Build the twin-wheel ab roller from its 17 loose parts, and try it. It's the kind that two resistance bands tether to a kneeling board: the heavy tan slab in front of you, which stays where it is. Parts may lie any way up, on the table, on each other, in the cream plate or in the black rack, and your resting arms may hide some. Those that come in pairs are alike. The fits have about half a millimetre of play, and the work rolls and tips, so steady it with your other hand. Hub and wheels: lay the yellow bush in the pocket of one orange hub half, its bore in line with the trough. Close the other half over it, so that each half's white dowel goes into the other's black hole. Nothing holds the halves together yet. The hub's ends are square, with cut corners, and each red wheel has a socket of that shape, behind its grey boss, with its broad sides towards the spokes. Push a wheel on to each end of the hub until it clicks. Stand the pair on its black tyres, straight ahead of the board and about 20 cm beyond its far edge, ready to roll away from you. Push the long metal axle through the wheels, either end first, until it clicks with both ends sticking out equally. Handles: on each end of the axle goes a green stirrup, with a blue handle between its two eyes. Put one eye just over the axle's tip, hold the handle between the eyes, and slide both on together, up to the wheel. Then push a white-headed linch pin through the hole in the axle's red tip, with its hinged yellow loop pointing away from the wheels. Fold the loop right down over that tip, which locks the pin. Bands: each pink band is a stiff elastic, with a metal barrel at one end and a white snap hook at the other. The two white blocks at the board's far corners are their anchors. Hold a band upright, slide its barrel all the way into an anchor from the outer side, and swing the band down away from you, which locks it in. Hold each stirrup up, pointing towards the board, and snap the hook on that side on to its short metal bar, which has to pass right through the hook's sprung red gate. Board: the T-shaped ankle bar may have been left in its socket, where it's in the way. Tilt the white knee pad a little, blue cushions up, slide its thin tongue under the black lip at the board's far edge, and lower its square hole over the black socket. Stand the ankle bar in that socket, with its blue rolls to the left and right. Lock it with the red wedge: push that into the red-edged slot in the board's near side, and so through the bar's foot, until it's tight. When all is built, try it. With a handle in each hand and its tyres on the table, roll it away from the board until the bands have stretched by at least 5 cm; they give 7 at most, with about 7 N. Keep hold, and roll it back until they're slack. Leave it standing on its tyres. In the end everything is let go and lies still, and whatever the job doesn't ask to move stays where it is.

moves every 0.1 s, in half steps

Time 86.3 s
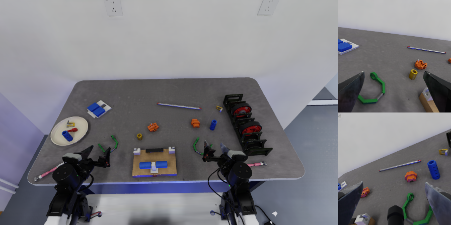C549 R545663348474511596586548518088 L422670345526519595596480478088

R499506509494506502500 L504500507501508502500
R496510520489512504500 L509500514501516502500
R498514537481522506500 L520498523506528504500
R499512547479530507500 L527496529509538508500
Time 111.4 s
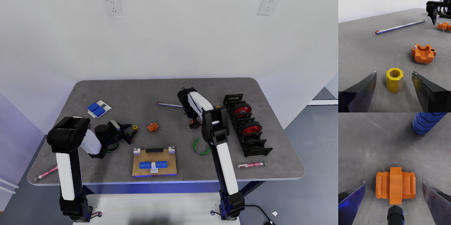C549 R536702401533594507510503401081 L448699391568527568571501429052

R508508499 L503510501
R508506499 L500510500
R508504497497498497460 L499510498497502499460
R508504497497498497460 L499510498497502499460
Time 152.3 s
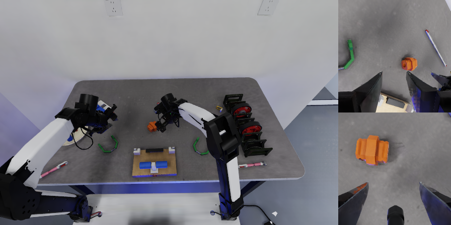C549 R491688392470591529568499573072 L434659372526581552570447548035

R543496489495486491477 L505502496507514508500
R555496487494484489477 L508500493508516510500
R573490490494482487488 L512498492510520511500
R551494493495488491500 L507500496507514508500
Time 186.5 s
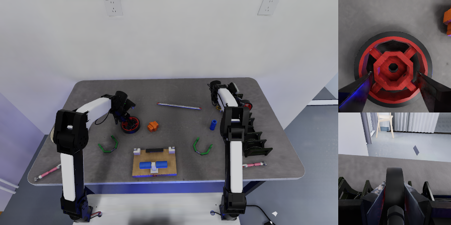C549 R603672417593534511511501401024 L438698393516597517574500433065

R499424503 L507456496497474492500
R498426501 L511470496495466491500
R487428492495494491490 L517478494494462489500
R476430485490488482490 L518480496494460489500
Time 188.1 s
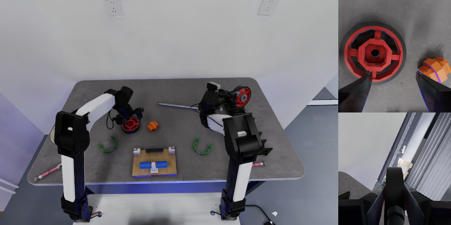C549 R577636402587490548540458419024 L449689392517597516595480524065

R447444476494470464490 L516484499494458489500
R447450476494470464490 L516488499494456489500
R445452475494470464490 L516490497492456490500
R443456475494468464490 L518490496492458490500
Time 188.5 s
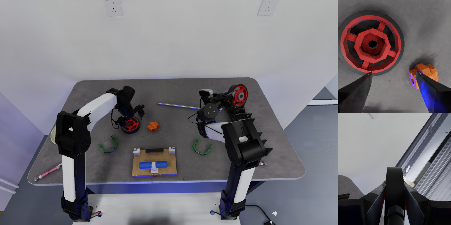C549 R568632397575479563543442430024 L452688392517597516584477549065

R442460473494468464490 L516490499492458490500
R442466473494468464490 L516490499492458490500
R442468471494468464490 L516492497492458490500
R442470471495468466490 L516496497492458490500
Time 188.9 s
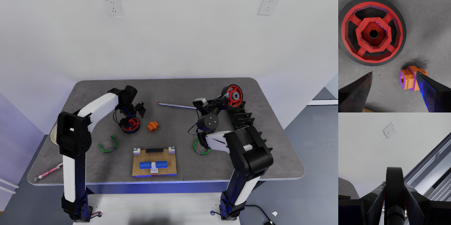C549 R560630392560473576541429443024 L455687392518597516569476568065

R441474470497470465490 L516496497492458490500
R439480470495470466490 L516498497492456490500
R440482468495470466490 L516498499492456490500
R440486468495468466490 L516498499493458492500
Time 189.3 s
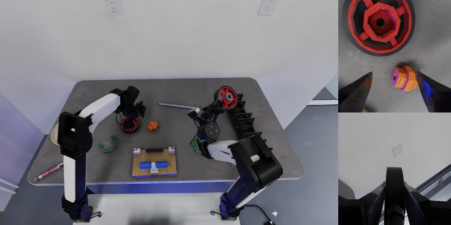C549 R549630386538471588532415458024 L458686392519597516543478587065

R440492468495468466490 L514500497493458492500
R440496468495468466490 L515500499493458492500
R440496468495470468490 L513500500493456492500
R440500466495470468490 L512502498493456492500
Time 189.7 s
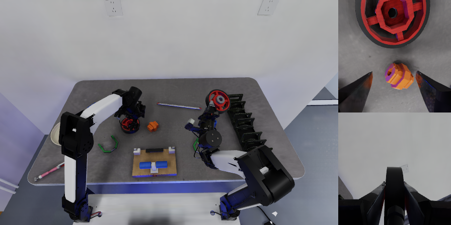C549 R539634380516474595520407471024 L460686392520597516517481597065

R440504466495470468490 L514504497493458492500
R441508465495470468490 L512504498491458492500
R441510465493470468490 L512504498491458492500
R446514466494470470490 L512506498491458492500
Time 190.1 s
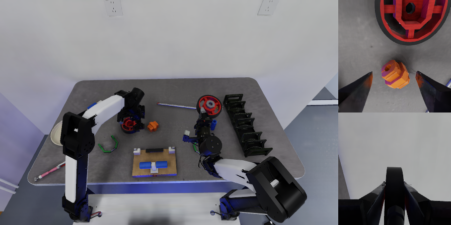C549 R530640375495482598504402482024 L463687391520597516490486599065

R451514468497474473490 L512504498494462494500
R460508476500480481490 L508502499496472495500
R468498479502482487490 L508504497494472496500
R475494481503484490490 L508506497494470496500
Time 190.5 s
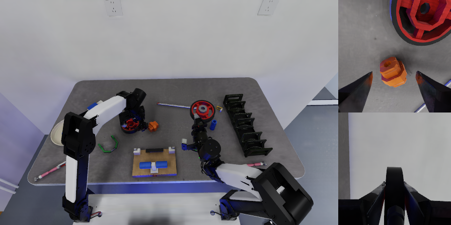C549 R524645371483490598492401488024 L464688391520597517470490595065

R477494482504486494490 L508506497494472496500
R485486488508490497490 L509506497494468494500
R490478491509492501490 L509510497491464492500
R494474494510494503490 L507508496494474496500
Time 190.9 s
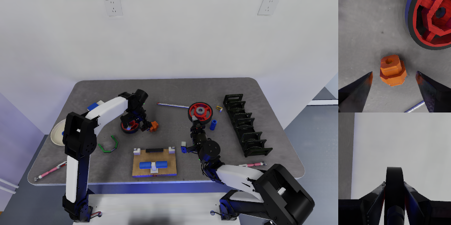C549 R522647370480492598489401490024 L466689391521596517452495588065

R494474494510494505490 L507508496494476496500
R494474494510494505490 L509508497494470494500
R496474493510496505490 L509506497494476496500
R496472493510496505490 L507508496495480498500
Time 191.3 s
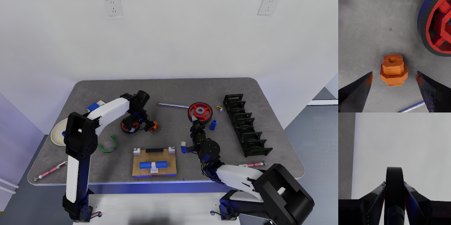C549 R522648370480493598489401490024 L467690391521596517440499580065

R496472493510496505490 L505508496495480498500
R496472493510496505490 L503504497497486499500
R496472493510496505490 L501504496
R496472493510496505490 L499502496
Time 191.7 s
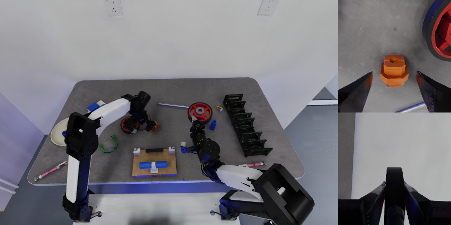C549 R522648370480493598489401490024 L467691391520596517433501574065

R496472493510496505490
R498472494510496505490
R498472494510496505490
R496472493510496505490
R496472493510494505490
R496472493510494505490
R496472493510494505490
R496474493510494505490
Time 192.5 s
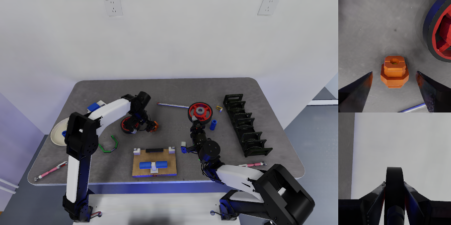C549 R522647370480492598489401490024 L467691391520596517433501574065

R496474493510496505490
R496474493510496505490
R496474493510496505490
R496472495510496505490
R496472493510496505490
R497472492510496505490
R498472494510496505490
R496472495510496505490
R496474495510496505490
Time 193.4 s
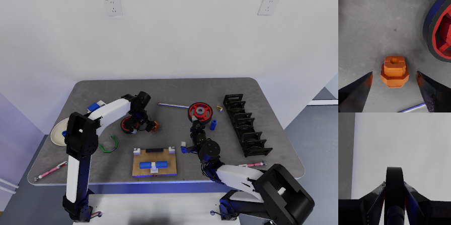C549 R522647370480492598489401490024 L467691391520596517433501574065

R496474493510496505490
R496470493510496505490
R497470492512496504490
R497472492510496505490
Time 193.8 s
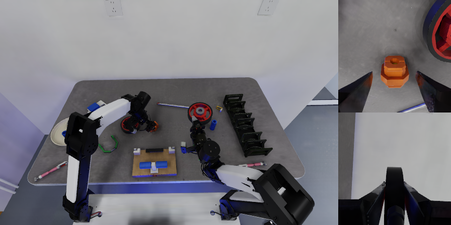C549 R522648370480493598489401490024 L467691391520596517433501574065

R496472495510496505490
R496472495510496505490
R496472495510496505490
R496472495510496505490
R496472493510496505490
R496476495510496505490
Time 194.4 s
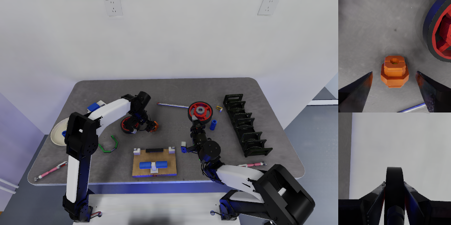C549 R522646370480490597490401488024 L467691391520596517433501574065

R497484497505496502490
R497490497
R497492497
R497494497
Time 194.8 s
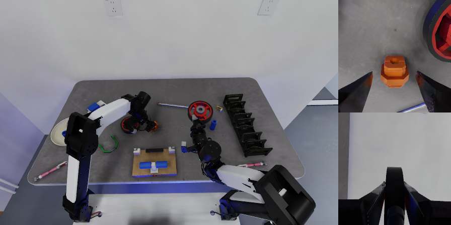C549 R522645370479489597490401487024 L467691391520596517433501574065

R497494499
R497494499
R497492497
R497494497
R497494499
R497492497
R497492497
R497492499
R497494499
R497494497
R497494497 L501510504
R497492497 L504520507
R497492497 L507530508
R497492497 L507534508498502501500
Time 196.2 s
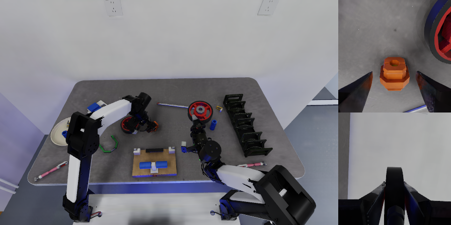C549 R522645370479489597490401487024 L468694391520597517433501574065

R497494499 L506530506
R497494499 L504518507
R497492497 L504514507
R499492496 L506516506
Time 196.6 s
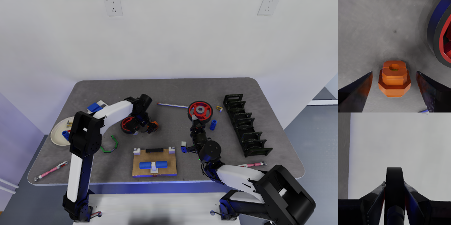C549 R522645370479489597490401487024 L468696392520597517433501574065

R499492496 L506520506
R497492499 L506518504
R497492499 L503516503
R497494499 L503516503
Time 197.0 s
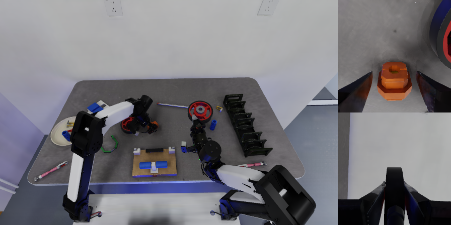C549 R522645370479489597490401487024 L469699392520597517433501575065

R497494497 L503512503
R497494497 L503510501
R499492496 L503506501500500500460
R499492496 L503506501500500500460
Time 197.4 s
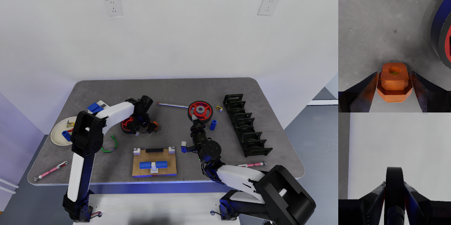C549 R522645370479489597490401487024 L469699392520597517433501575044

R497494499 L501506502500500500460
R497496499 L501506502500500500463
R497494497 L501506502500500500463
R499492496 L501506502500500500463
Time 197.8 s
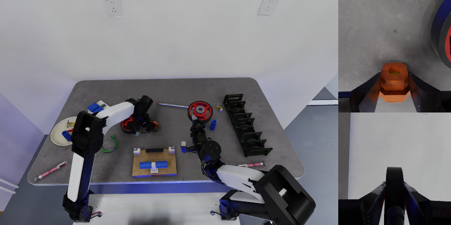C549 R522645370479489597490401487024 L469699392520597517433501575038

R499492496 L501506502
R497492497 L501506502
R497494499 L501506502
R497494499 L500506500
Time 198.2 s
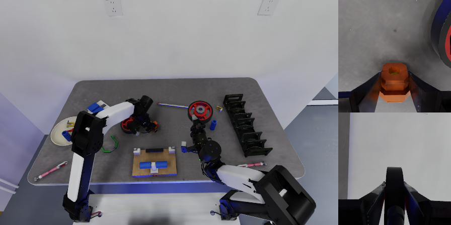C549 R522645370479489597490401487024 L469699393520596517433501575038

R497494497 L500504500
R497494497 L500504500
R499494498 L500506500
R499492498 L500506500
R497494497 L500504500
R497494497 L500504500
R497494497 L500504500
R497494497 L500504500
R497492497 L500504500
R499492498 L500492500
R499494498 L499478498
R497494499 L497468497501506508490
R497494497 L495460498505512513490
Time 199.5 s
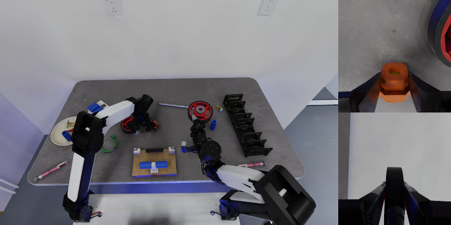C549 R522645370479489597490401487024 L469698392518597516434500575038

R497492497 L493466498511520520490
R499492496 L490476495510526524490
R499492496 L489476498514528527490
R497492497 L489474499516530528490
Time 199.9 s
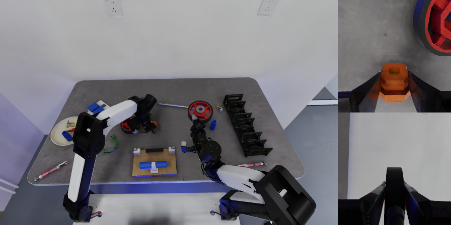C549 R522645370479489597490401487024 L468695391505598520449485585038

R497494499 L487476500516530528490
R497494499 L487476500514528529490
R497494499 L485478499514528529490
R499494498 L485478499515528531490
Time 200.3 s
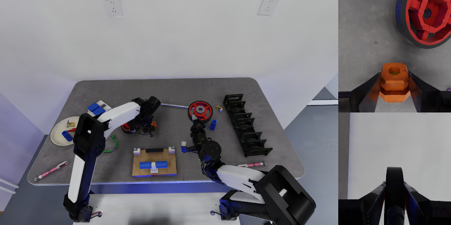C549 R522645370479489597490401487024 L466693391492596528470471591038

R499494498 L485476501515530531490
R499494498 L489476504517530530490
R497494497 L489476504516528528490
R497494497 L487476505516528528490
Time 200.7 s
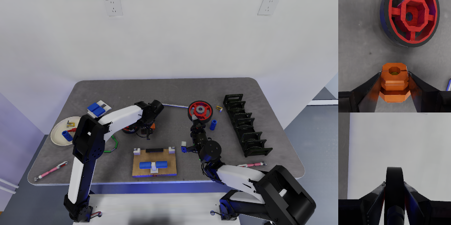C549 R521645370479489597490401487024 L464692390481591537494461592038

R499494498 L487474505517528530490
R499494498 L487472505517530530490
R499494498 L489472506519530530490
R499494498 L487472506519528530490
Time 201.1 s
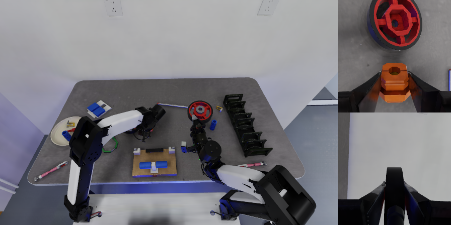C549 R521645370478489597490401487024 L463691389474585546516456589038

R499496498 L488472508519528530490
R499496498 L487472506519528530490
R499494498 L490470508519528530490
R499494498 L490468508519528531490
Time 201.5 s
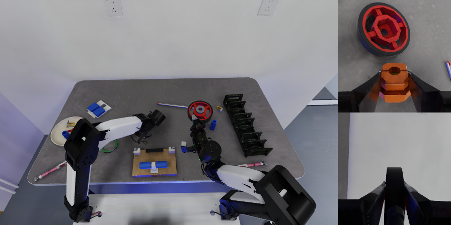C549 R521645370478489597490401487024 L461690388469574559543455578038

R499496498 L490468508519528531490
R499496498 L490468508519528530490
R499494498 L492468507519528530490
R499494498 L492466507521528529490
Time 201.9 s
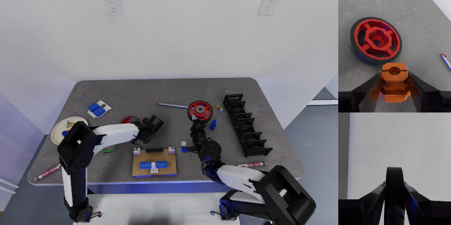C549 R521645370478489597490401487024 L459689387469565569562459567038

R499496498 L492466507521528529490
R499496498 L492464509521528529490
R499494498 L494464508521526529490
R499494498 L494464508521526529490
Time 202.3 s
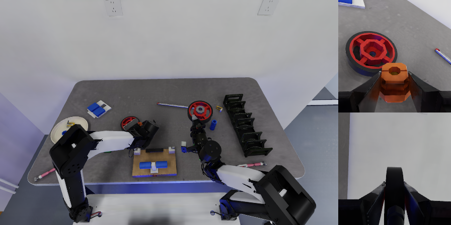C549 R521645370478489597490401487024 L457687386473553581582469547038

R499494498 L494464506521528529490
R499494498 L494462506521528529490
R499494498 L494462508522526526490
R499494498 L496464508521526524490
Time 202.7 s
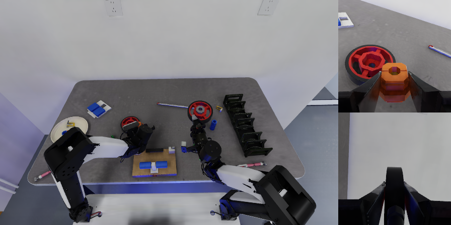C549 R521645370478489597490401487024 L456686386479543588593481531038

R499496498 L498464507519528525490
R499496498 L498462505519528525490
R499494498 L498468505519526523490
R499494498 L500474506517524519490
